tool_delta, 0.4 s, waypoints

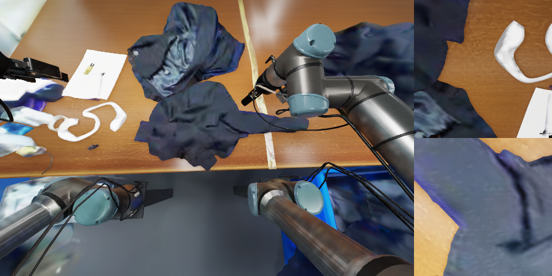R 206 494 373, -14 96 23, -75 5 -66, 88. L -446 322 297, 0 88 48, -100 2 -4, 88. Camera 744, 3 94 34, 100 -3 0

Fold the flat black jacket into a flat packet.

R500672601497512452500
